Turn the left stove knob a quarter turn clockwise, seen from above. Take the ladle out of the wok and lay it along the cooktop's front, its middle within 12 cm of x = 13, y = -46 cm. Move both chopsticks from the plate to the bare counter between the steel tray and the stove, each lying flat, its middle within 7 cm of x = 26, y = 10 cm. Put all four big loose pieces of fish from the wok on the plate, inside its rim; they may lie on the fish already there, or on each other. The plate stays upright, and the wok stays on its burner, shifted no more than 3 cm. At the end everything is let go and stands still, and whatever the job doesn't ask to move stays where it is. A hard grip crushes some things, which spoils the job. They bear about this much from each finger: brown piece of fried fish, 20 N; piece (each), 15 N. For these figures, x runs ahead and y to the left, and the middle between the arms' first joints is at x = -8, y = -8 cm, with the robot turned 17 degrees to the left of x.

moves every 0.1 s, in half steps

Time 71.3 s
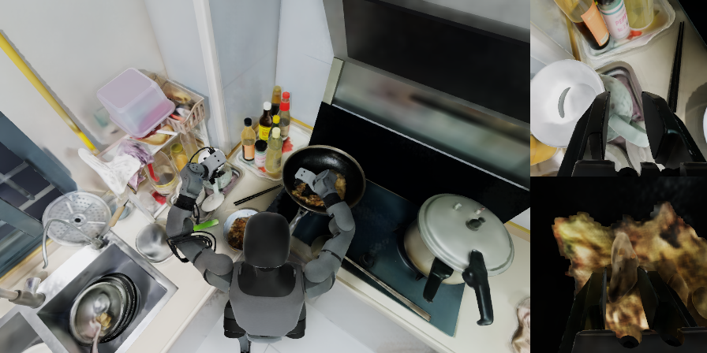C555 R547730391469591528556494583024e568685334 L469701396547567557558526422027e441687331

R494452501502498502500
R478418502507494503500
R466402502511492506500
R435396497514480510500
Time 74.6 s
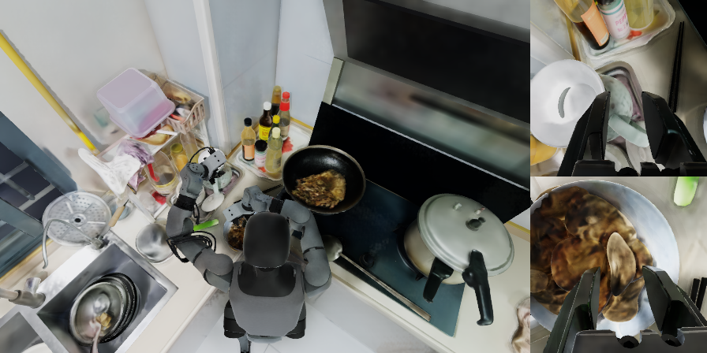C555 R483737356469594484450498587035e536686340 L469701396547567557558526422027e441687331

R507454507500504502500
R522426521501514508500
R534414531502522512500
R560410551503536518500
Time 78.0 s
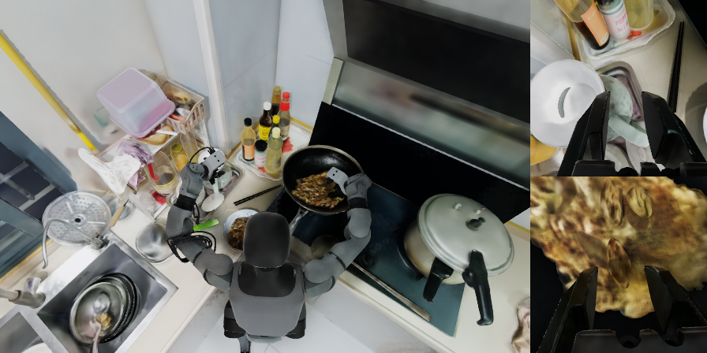C555 R574725387468588535566494575040e577681327 L469701396547567557558526422027e441687331

R493540507
R493532507
R499516504502500502495
R496506503502500502495
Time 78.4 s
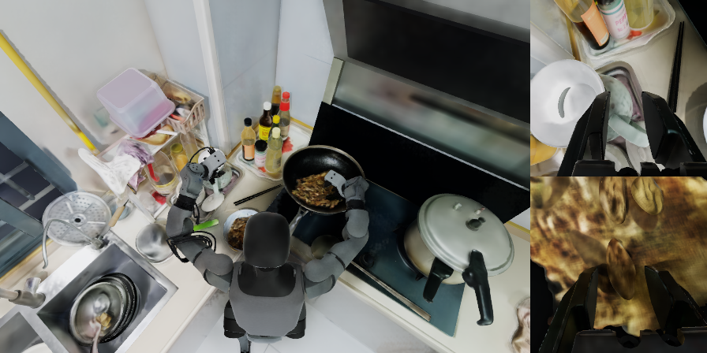C555 R573729388467588536566494575037e577684328 L469701396547567557558526422027e441687331

R496504501500500502494
R498504500500500502494
R500504500500502502494
R498502498498500502494
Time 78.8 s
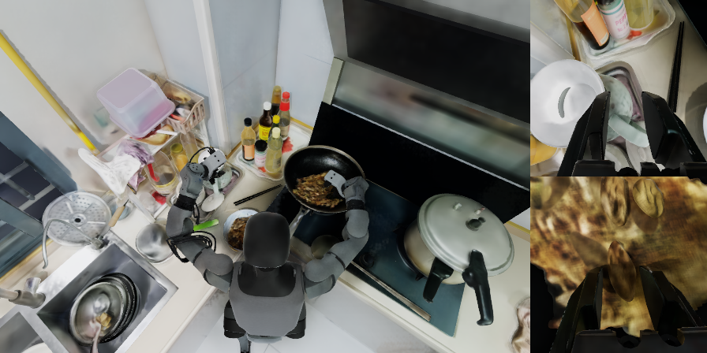C555 R573730389467587536566494575030e577684328 L469701396547567557558526422027e441687331

R498502498498500500494
R500502498498500500494
R500502500500500500494
R500502500500500500494
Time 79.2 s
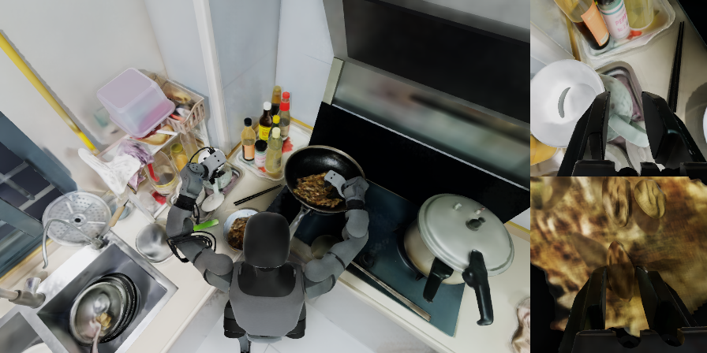C555 R573730388466587536566495575024e576684328 L469701396547567557558526422027e441687331

R500500500500500500494
R500502500500500500495
R500502500500500500507
hold
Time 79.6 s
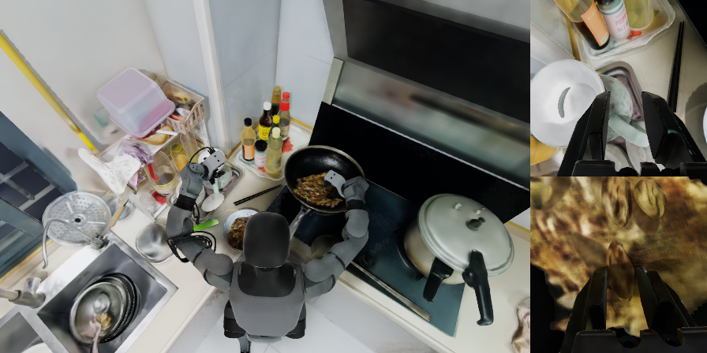C555 R573730388466587536566495575023e576684328 L469701396547567557558526422027e441687331

hold
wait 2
R494476501
R486452500502496502500
R460424501507488503500
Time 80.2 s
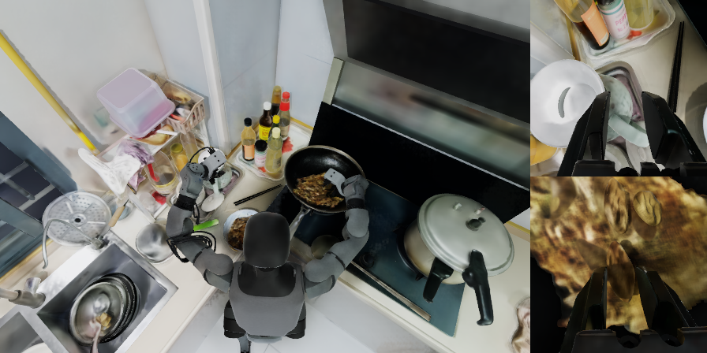C555 R571725389466587536565494575023e576682328 L469701396547567557558526422027e441687331

R438408503511480506500
R405406504512470510500
R385408504515464514500
R368420499515458516500
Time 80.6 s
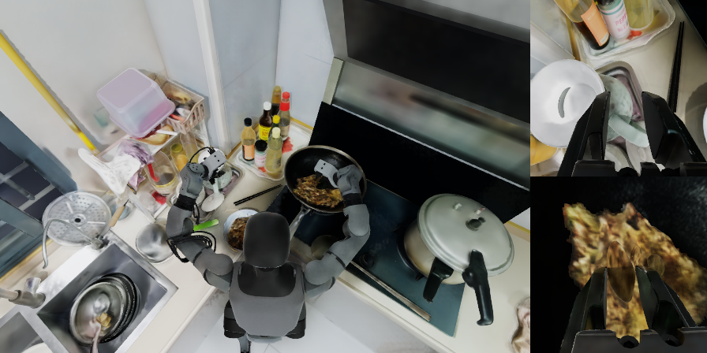C555 R555711389455582535552492585023e574677329 L469701396547567557558526422027e441687331

R361430494513454516500
R354446487511450514500
R353454483508448513500
R354478469503444508500
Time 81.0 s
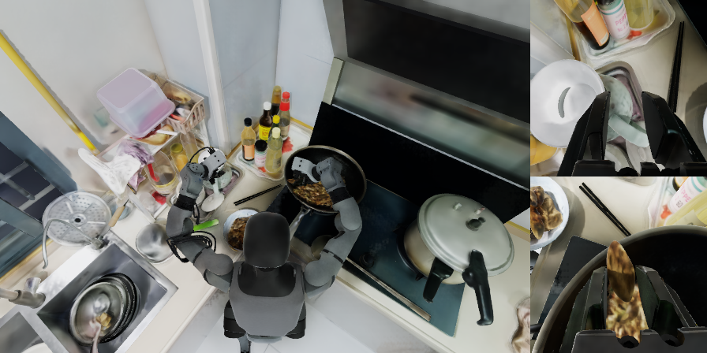C555 R530704386441577522525491596023e568675333 L469701396547567557558526422027e441687331

R357496458500442502500
R370520443497442494500
R379534434496440489500
R391546424499442482500
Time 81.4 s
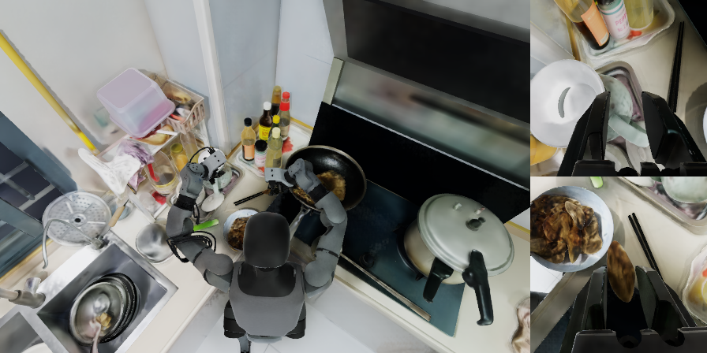C555 R506710375440580497490496599023e558677338 L469701396547567557558526422027e441687331

R396550419502442479500
R402548416506444477500
R404548413508444476500
R416548423511450480500
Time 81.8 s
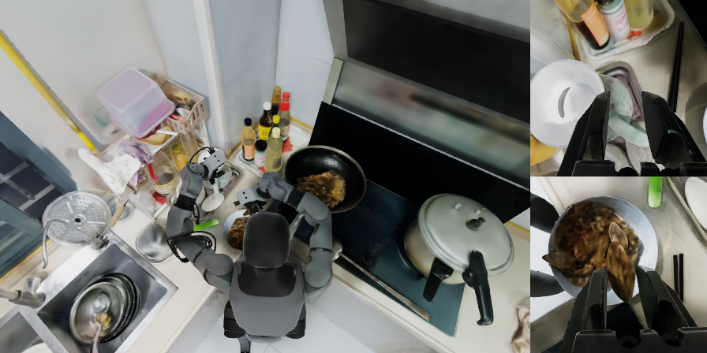C555 R489721358455587478455499589023e546679341 L469701396547567557558526422027e441687331

R425552432511456484500
R445556451510468490500
R459556464511476492500
R479550485508486497500e475514496
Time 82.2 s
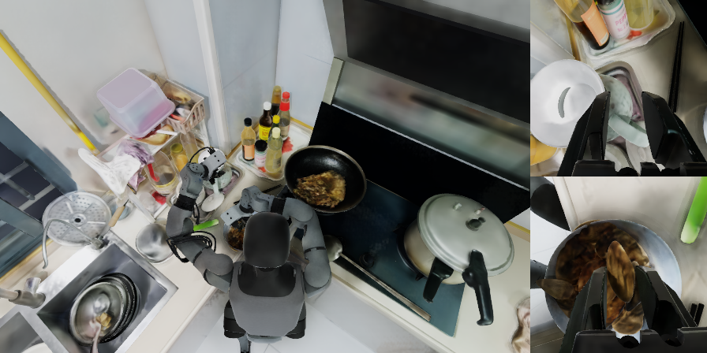C555 R479732347466590474438499579023e537683340 L469701396547567557558526422027e441687331

R489546496506492499500
R496526503
R496508501
R496494503
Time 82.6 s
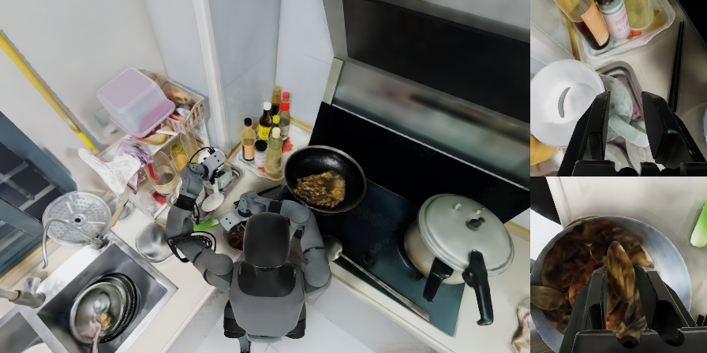C555 R479737347467591475437498577023e535685340 L469701396547567557558526422027e441687331

R496492503
R498492502
R498492500
R498492500
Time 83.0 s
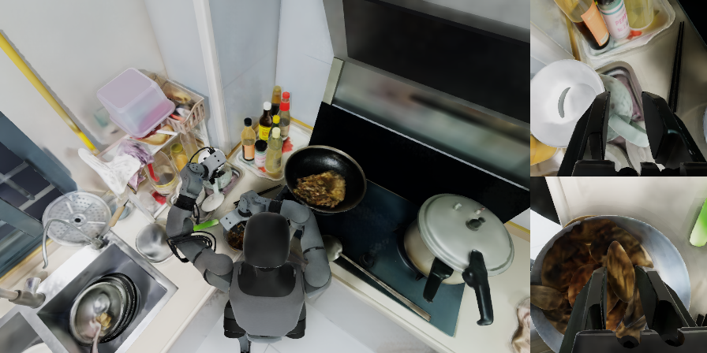C555 R479737347467591476437498578023e535685340 L469701396547567557558526422027e441687331

R496494501
R498496500
hold
hold
hold
